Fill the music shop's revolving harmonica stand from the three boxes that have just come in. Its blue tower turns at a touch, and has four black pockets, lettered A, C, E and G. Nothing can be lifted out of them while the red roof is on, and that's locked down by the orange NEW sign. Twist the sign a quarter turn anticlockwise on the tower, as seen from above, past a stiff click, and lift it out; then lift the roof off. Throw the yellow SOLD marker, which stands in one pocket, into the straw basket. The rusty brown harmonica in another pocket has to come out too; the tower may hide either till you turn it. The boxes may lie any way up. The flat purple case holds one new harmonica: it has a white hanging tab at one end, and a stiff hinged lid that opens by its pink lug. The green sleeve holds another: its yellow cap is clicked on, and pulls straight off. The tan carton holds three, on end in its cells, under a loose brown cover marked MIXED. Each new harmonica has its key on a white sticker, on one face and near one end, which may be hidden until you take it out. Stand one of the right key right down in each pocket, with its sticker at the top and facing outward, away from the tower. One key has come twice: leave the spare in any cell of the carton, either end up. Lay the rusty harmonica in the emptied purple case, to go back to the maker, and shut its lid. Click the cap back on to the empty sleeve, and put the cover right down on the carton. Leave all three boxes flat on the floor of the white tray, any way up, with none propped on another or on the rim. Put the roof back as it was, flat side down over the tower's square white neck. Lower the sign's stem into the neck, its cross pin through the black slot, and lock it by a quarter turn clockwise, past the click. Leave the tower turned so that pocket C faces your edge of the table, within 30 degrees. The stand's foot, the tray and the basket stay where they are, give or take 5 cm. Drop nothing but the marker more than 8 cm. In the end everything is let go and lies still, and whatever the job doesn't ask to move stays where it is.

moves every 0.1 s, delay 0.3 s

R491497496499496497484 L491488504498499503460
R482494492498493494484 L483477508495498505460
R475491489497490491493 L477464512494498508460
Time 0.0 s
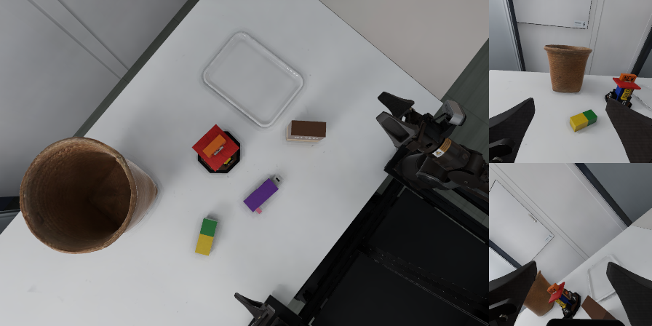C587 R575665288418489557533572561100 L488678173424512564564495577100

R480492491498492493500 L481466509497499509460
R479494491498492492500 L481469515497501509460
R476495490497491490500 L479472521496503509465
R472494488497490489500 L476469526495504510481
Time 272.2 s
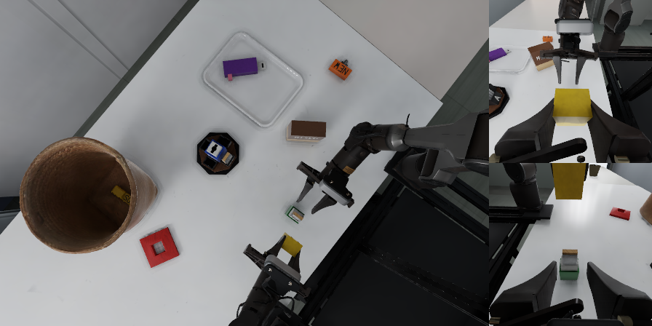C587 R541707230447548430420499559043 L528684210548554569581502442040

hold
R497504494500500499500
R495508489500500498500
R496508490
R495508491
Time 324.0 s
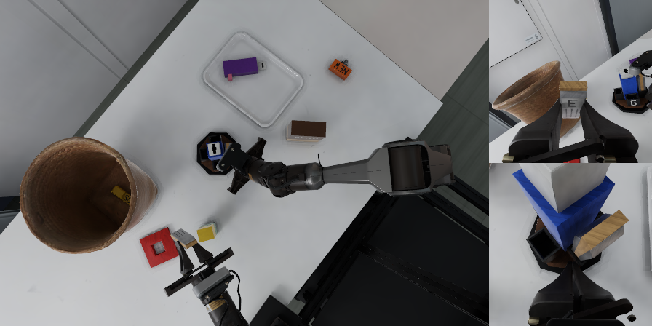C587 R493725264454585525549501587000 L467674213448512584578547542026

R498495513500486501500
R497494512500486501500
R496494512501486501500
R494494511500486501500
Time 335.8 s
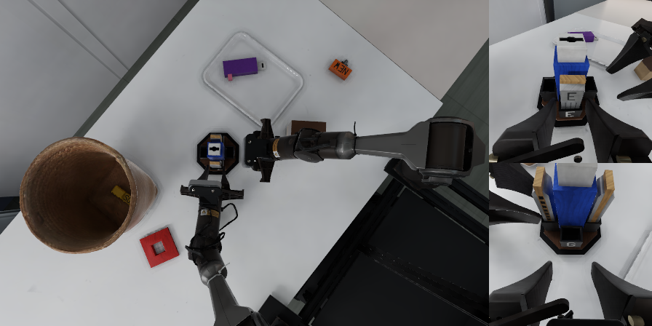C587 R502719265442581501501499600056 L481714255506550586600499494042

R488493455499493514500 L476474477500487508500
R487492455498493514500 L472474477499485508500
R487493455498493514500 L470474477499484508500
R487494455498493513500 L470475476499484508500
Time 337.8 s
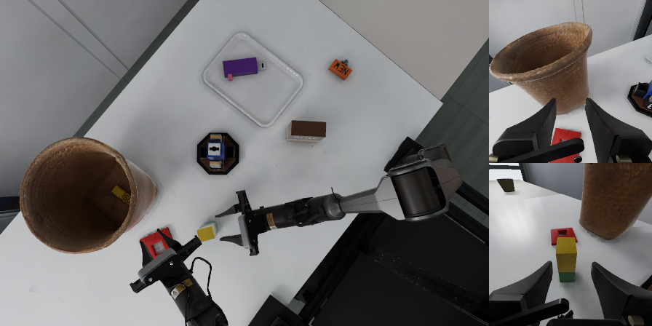C587 R484708216410539479477500597056 L447677212436544563576525559042

R498500493 L498502457497483489500
R498500493 L500503467497487490500
R498500493 L508510472497490486500
R498499494 L514514474498491482500
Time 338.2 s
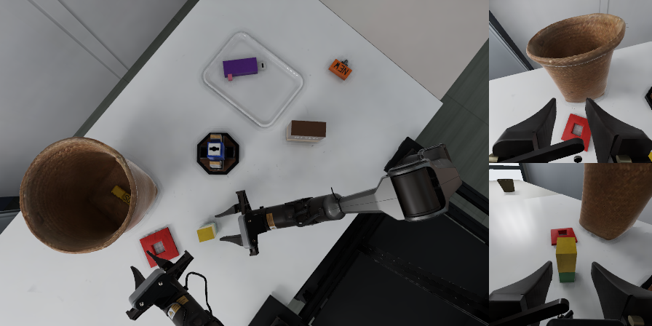C587 R484708216410539479477500597056 L444675200428549549565524572042

R499499496 L520519479497493480500
L523521487498495480500
L522518494499498484500
L519514498499500487500
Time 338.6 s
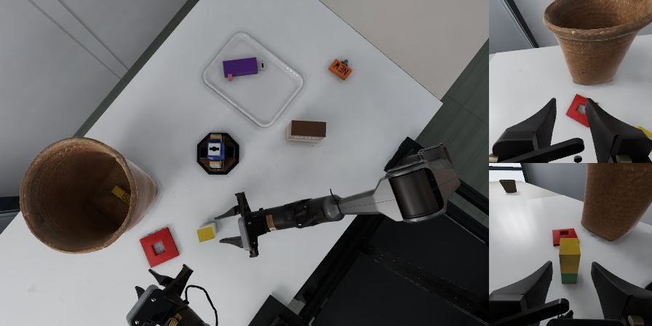C587 R484709215410538478476500597056 L446679189431562537558517579042

L516510501499501490500
L514509502499501491500
L512507502500501492500
L510506503500501493500
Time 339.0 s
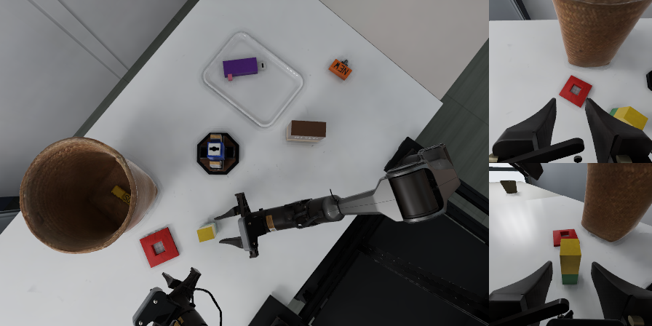C587 R484708214410537478476500597056 L452686186442574534558508581042

L510506504500502494500
L509506503499502494500
L509507503499502494500
L508506503499501494500
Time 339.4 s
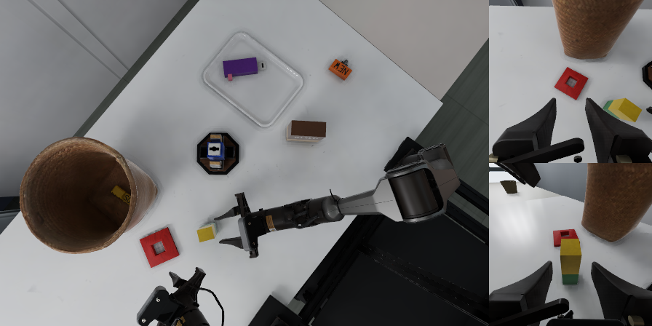C587 R483708214410537478476500597056 L455688186447578533558504581042

L506504503500501496500
L504502503500501497500
L503501503
L503501503
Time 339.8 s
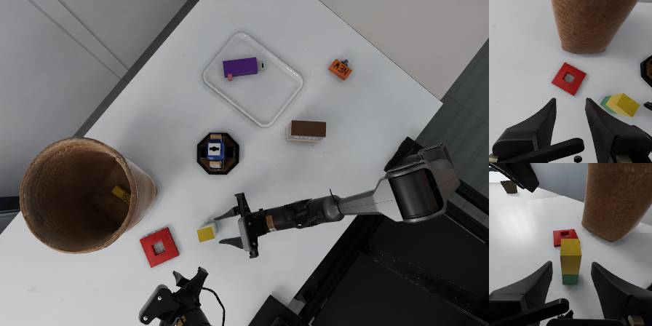C587 R483708214410537478476500597056 L457690186451581533559503581042

L503501503
L503501503
L503500502
L502500502
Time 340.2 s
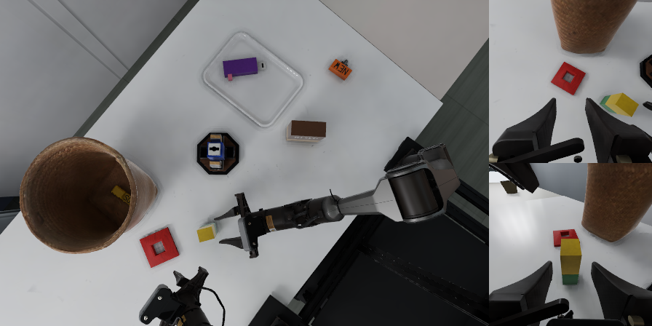C587 R483708214410537478476500597056 L457690186451581533559502581042

L502500502
L502500502
L502500502
L502500502
L502500502
L502500502
L501500502
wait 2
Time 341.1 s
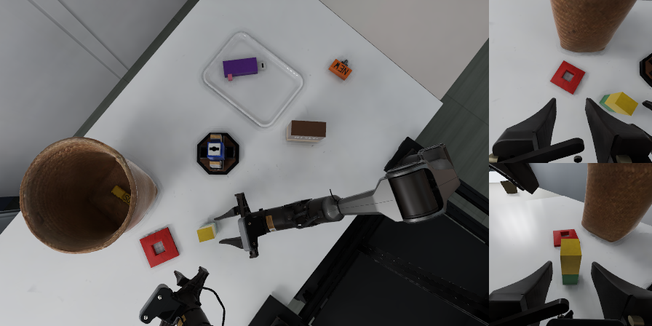C587 R483708214410537478476500597056 L458690186452581533559502581042

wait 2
R492503497500499499500
R485505495500497499500
R487506496
R489508497
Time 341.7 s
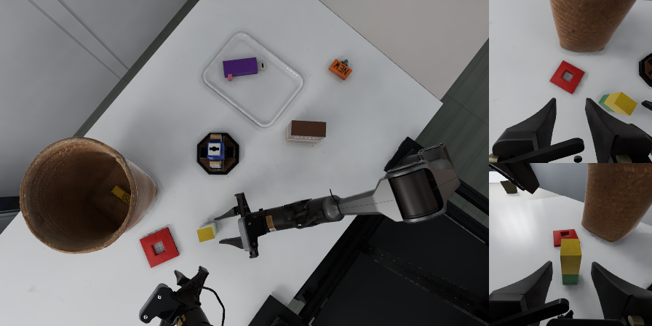C587 R483708214410537478476500597056 L458690187453582533559501581042

R489509501
R489508502
R493507504
R494506504
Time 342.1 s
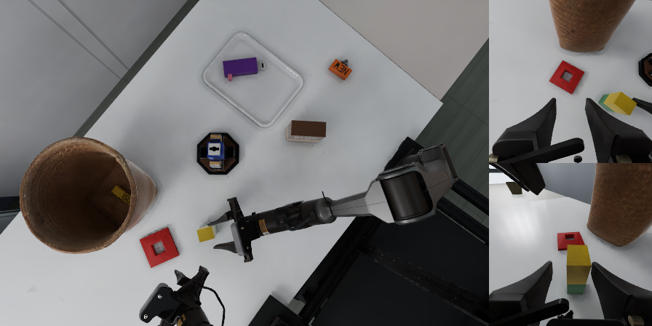C587 R479709210411536474472500596056 L458690187453582533559501581042

R493506504
R492506504
R492506504
R493506504
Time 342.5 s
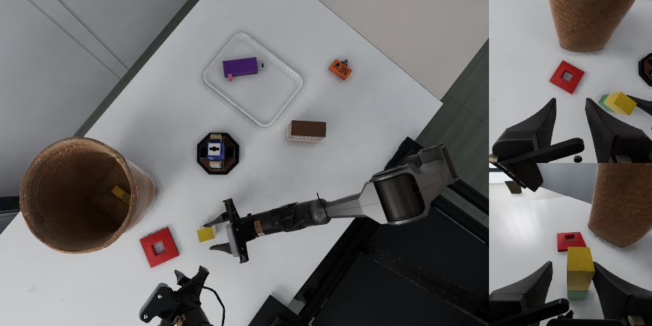C587 R476711209411537474472500596056 L458690187453582533559501581042

R495505505
R498503506
R499503506
R499503506
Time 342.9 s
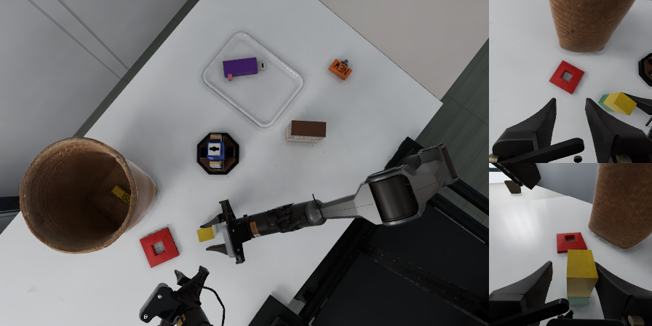C587 R474712209411537474472501596056 L458690187453582533559501581042

R499503506
R499502506
R500503506
R500502505
R500501504
R500502503
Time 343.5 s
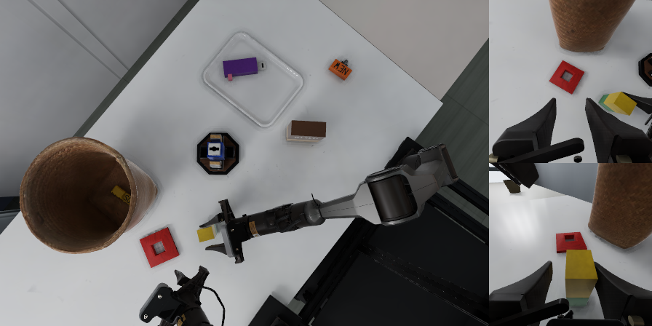C587 R474712209411537474473501596056 L458690187453582533559501581042

R500502503
R500502504
R500502504
R500501503
R500501503
R500501503
R500501503
R500501503
R500501503
R500500503
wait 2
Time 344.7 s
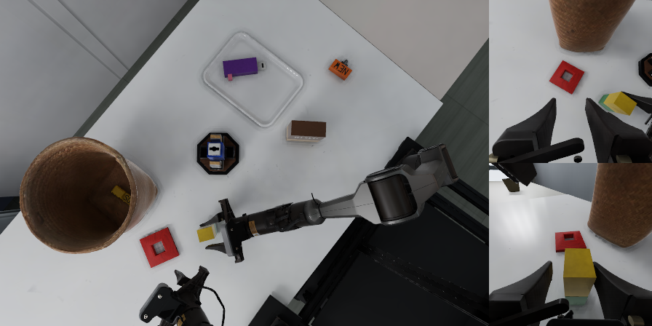C587 R474713210411538475473501596056 L458690187453582533559501581042

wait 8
R500500500500500500460
R500500500500500500460
R500500500500500500460
R500500500500500500469
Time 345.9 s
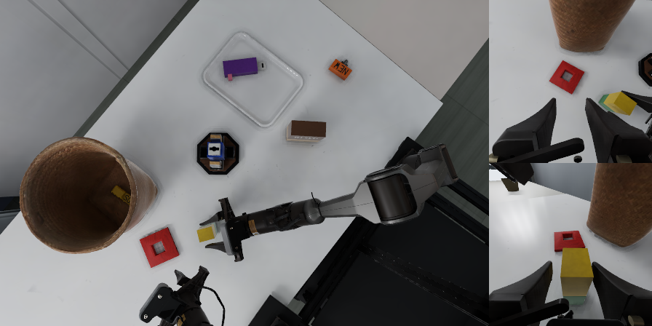C587 R474713210411538475473501596048 L458690187453582533559501581042

R500500500500500500469
R500500500500500500469
hold
hold
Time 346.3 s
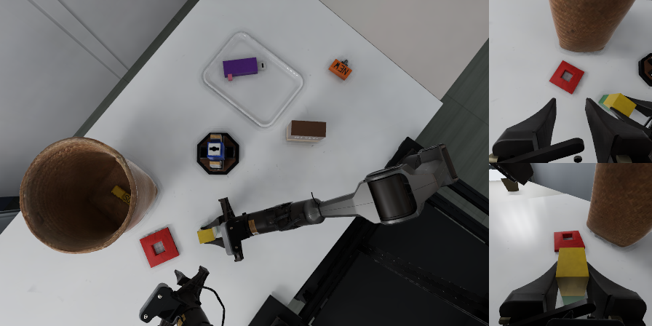C587 R474713210411538475473501596032 L458690187453582533559501581042

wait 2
R501487500
R501475501
R507471514499502500490
R510470526499505501490
R513474535499506502490
R514479538500507502490
R515481539500507502490
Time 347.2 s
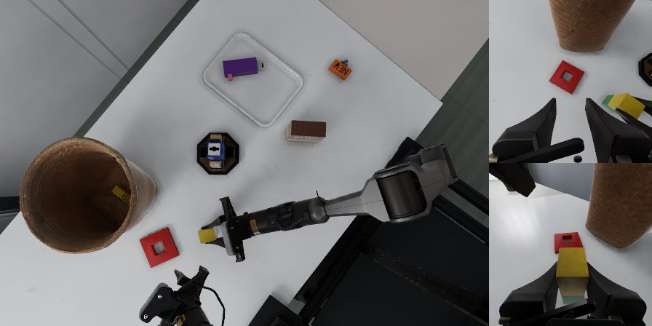C587 R475708212412540476474501597032 L458690187453582533559501581042

R515481540499507503490
R510482530499505504490
R510482530499506504490
R511482531499506504490
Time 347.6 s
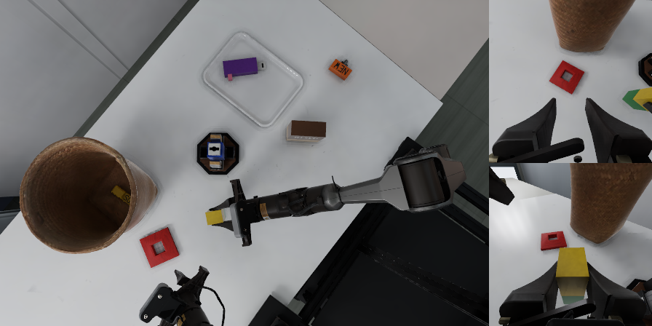C587 R481703225411541483481501598032 L458690187453582533559501581042

R514482536500506503490
R510484530500505504490
R510485530500505504490
R512486532500505504490
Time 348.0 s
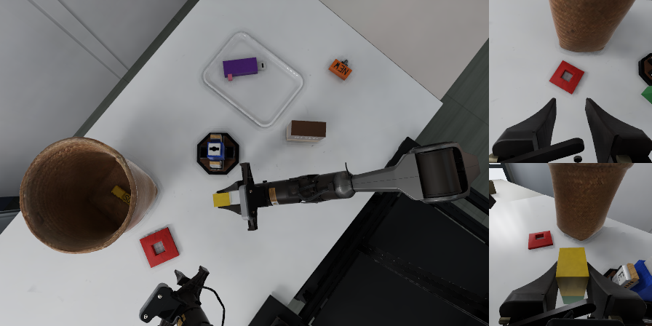C587 R485700237410541489488501599032 L458690187453582533559501581042

R514486537499506504490
R510487529499505504490
R510487529500505504490
R512487531500505503490
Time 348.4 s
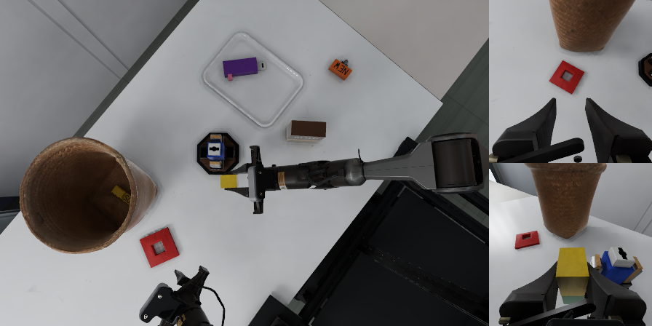C587 R490698248409541495495501600032 L458690187453582533559501581042

R515488537500506503490
R511489529500504503490
R511490529500504504490
R512491531500505504490
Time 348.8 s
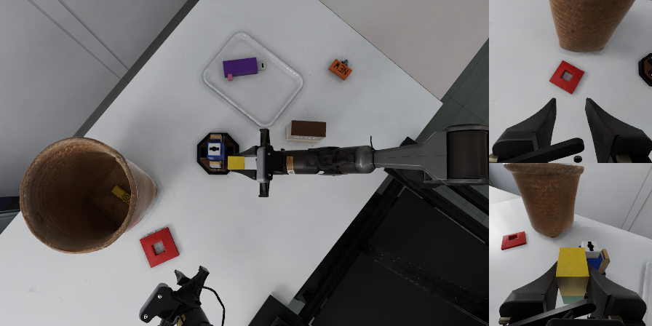C587 R494696260409541502502501600032 L458690187453582533559501581042

R514491537500506504490
R511491529500504503490
R511491529501504503490
R512492531501505504490
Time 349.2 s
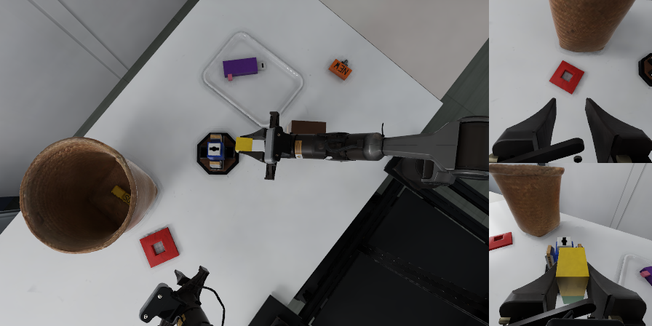C587 R499696271409540508509501600032 L458690187453582533559501581042

R514494536501506504490
R511494528500504503490
R510494528500504503490
R512495531500504503490
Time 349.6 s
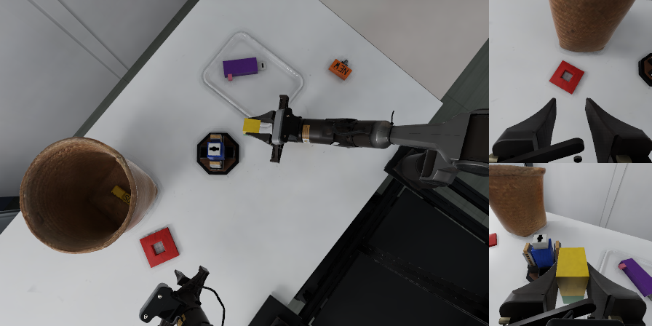C587 R504695283410540514516501599032 L458690187453582533559501581042

R514496536501505504490
R511496528501504503490
R510498528500504503490
R511502531500505502490
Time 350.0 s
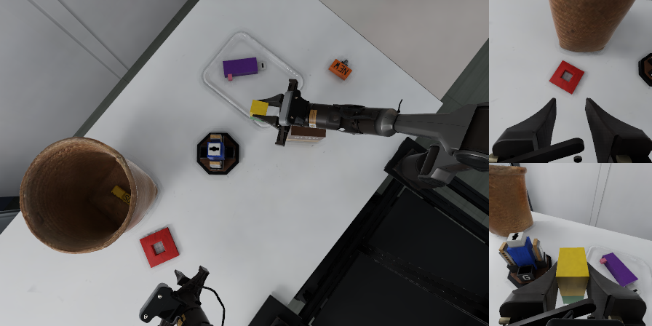C587 R509696294411540520522501597032 L458690187453582533559501581042

R514504536500506502490
R510504528500504502490
R510505528500504502490
R510506529500504502490
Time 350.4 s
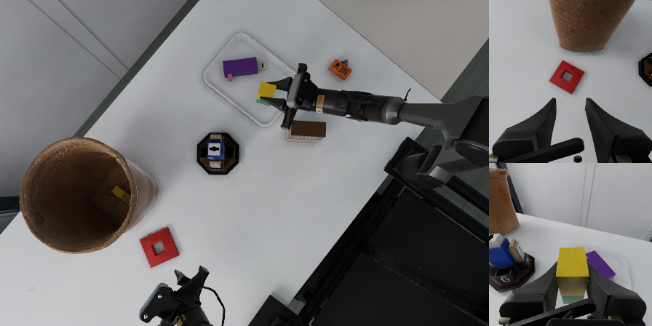C587 R514696307412539528530500595032 L458690187453582533559501581042

R510505531500504502490
R508503528500503503490
R503499519501502503490
R500501514501501503490
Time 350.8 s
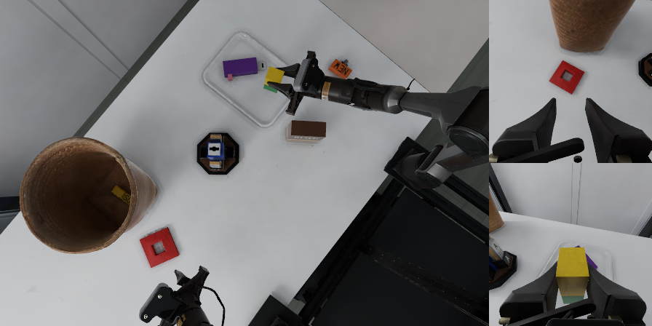C587 R519699316414539532535501594032 L458690187453582533559501581042

R498504511501501503490
R499505510501501503490
R499504509
R499502509502500502490
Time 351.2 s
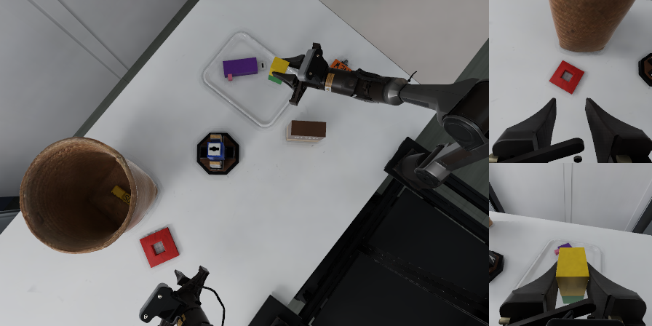C587 R522701322415539535539501592032 L458690187453582533559501581042

R498502509
R498501509502500502490
R498501508502500503490
R497500506502500503490
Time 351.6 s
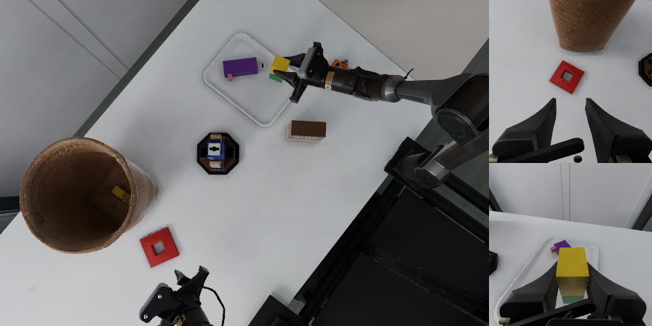C587 R523704325415540536540502592032 L458690187453582533559501581042

R496498504502500502490
R496496503
R496496503
R496496503
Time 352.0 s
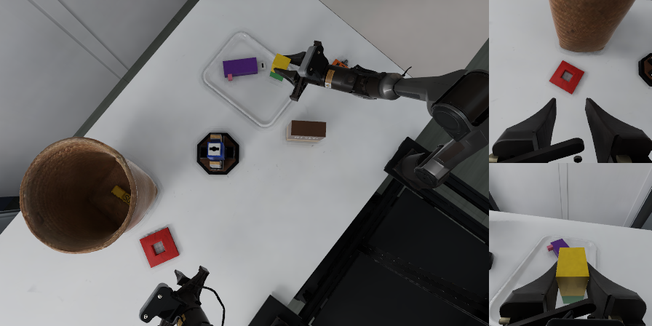C587 R523706326416539536540502591032 L458690187453582533559501581042

R496496503
R496496502
R496496502
R496496502
R496496502
R496496502
R496496502
R497497500
R498498500
R498499499
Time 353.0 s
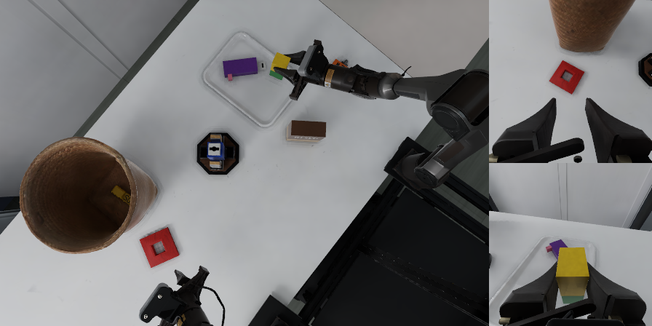C587 R523706327416538537541501591032 L458690187453582533559501581042

R498499499
hold
R498499499
hold
R499505499
R499510500
R500512500500499500490
R500512500
R500509499
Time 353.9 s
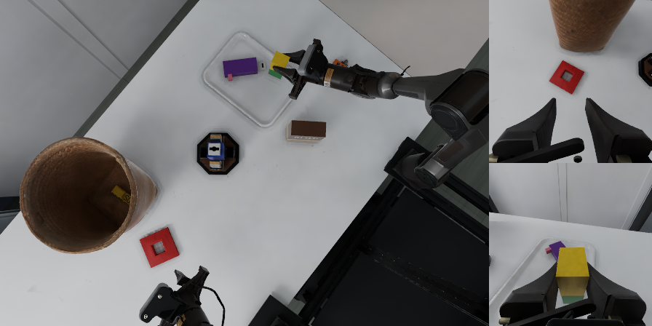C587 R523706327415537537541501591032 L458690187453582533559501581042

R500508499
R500508499
R501509500
R501507499
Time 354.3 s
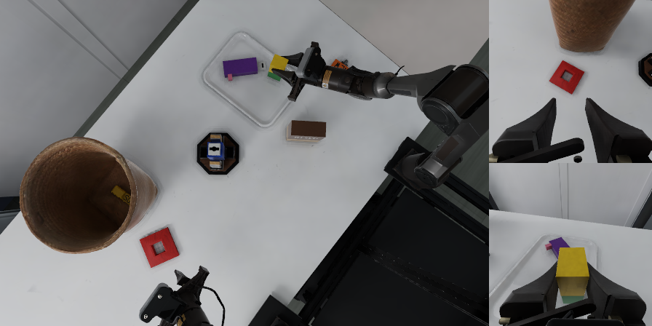C587 R522710327415538536540501592032 L458690187453582533559501581042

R501504499
R501502499
R501502499
R501502499
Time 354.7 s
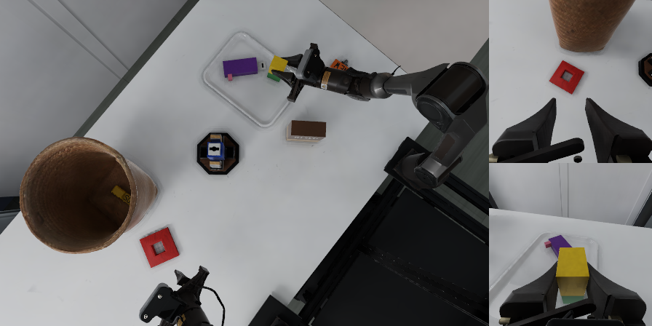C587 R522712327415537536540501592032 L458690187453582533559501581042

R501502499
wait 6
R501501499500500500525
R501501499500500500525
R501501499500500500520
R501503499
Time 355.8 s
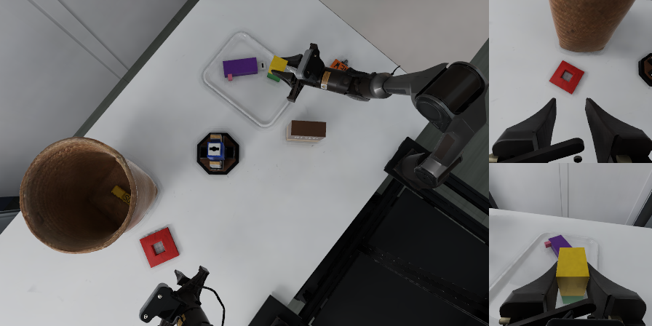C587 R522712327415537536540501592034 L458690187453582533559501581042

R502503499
R502504499
R502504499
R502504499
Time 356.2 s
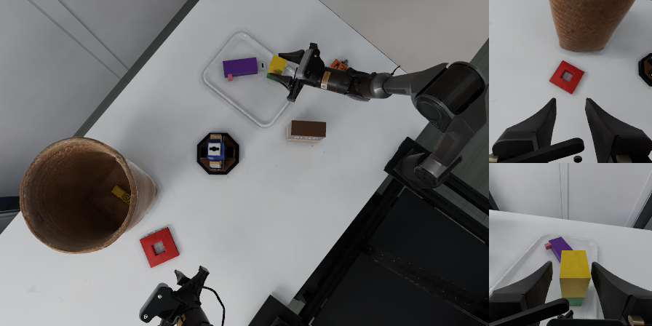C587 R522711327414536537539501592056 L458690187453582533559501581042

R502504499
R514499493
R526494488
R536488490499499498510
R540483495500498498510
R529487498500497498505
R531490498499496497500
R535490498499494495500
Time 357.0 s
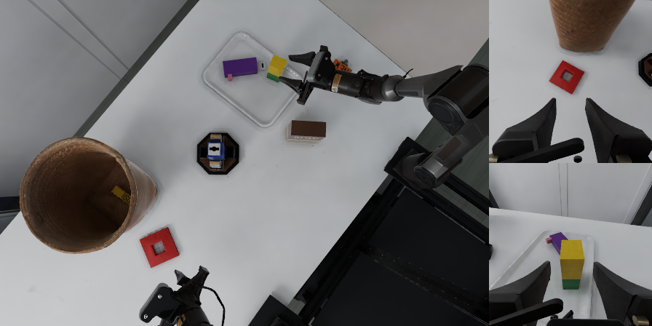C587 R530709325415537537540501592063 L458690187453582533559501581042

R542490498498493494500
R543496489498492492500
R542501479497491491500
R540504473497491491500
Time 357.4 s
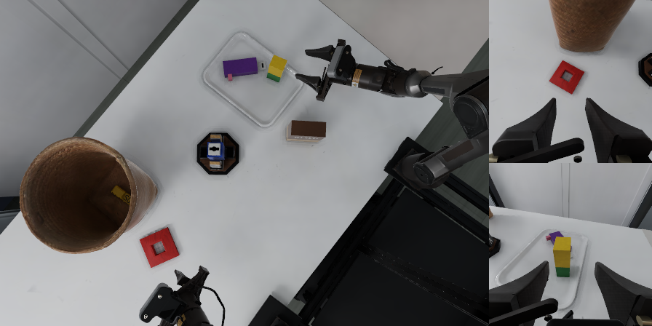C587 R540704326413538533535500594066 L458690187453582533559501581042

R533506467498491491500
R527508462498491492500
R524510459498492492500
R516507472498495495500
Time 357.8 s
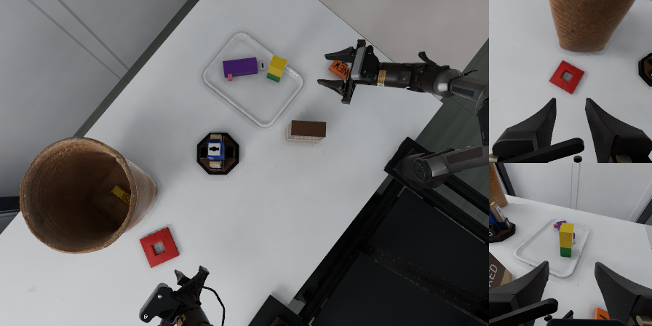C587 R554703320414545524526498597066 L458690187453582533559501581042

R512509471498496495500
R510511467499496495500
R511514460499495495500
R509511471500496495500
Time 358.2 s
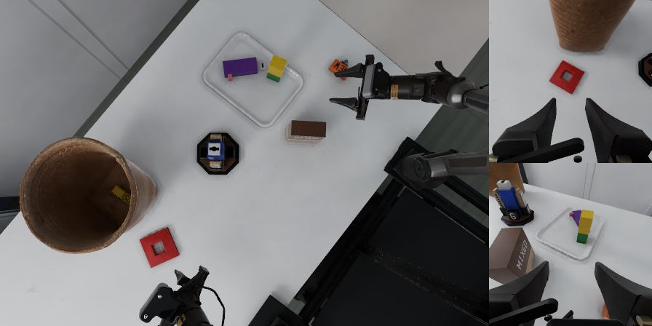C587 R560705309415551515517498599066 L458690187453582533559501581042

R506512471500496495500
R503513471500497496500
R503515469500497495500
R503514474501498495500
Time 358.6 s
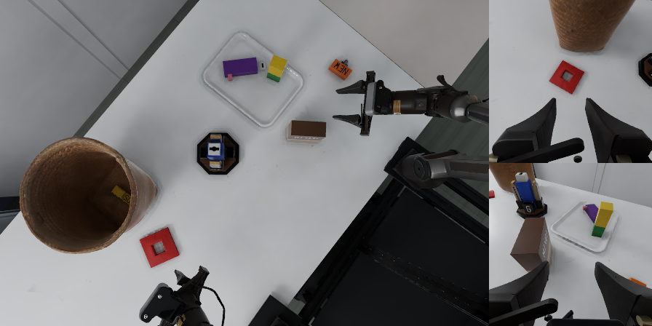C587 R562707298416554510512500599066 L458690187453582533559501581042

R503510483501499496500
R500510489501500497500
R497511492501500497500
R497511493500500497500
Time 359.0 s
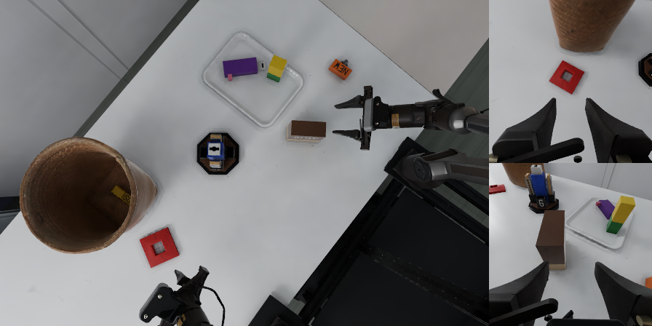C587 R562710288417556506508500600066 L458690187453582533559501581042

R498512494499501496500
R499512493499501496500
R499513493499501496500
R500513494499500497500
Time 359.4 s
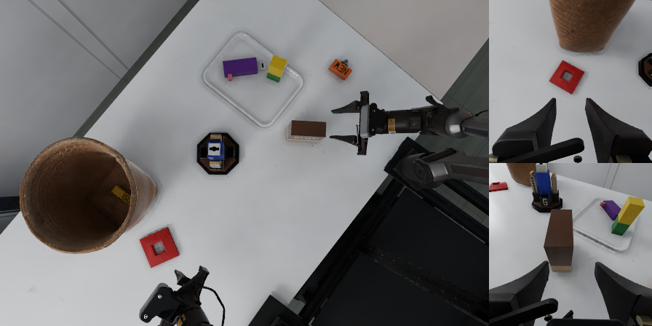C587 R560712285417556506506498600066 L458690187453582533559501581042

R500512494499500497500
R501509495499500497500
R502506496
R503506497
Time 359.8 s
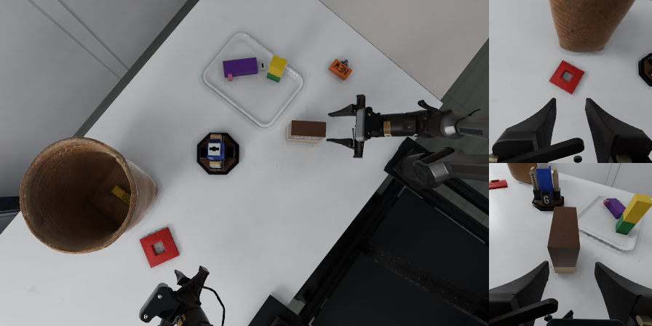C587 R559714284418556506506498600066 L458690187453582533559501581042

R503506497498500497500
R503506497499500497500
R504506497498501497500
R504506498499501497500
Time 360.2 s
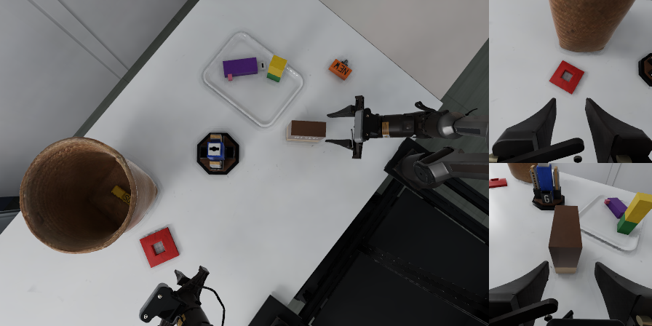C587 R558714283418557506506498600066 L458690187453582533559501581042

R504506498498501497500
R504506498498501497500
R504506498499500497500
R504506498
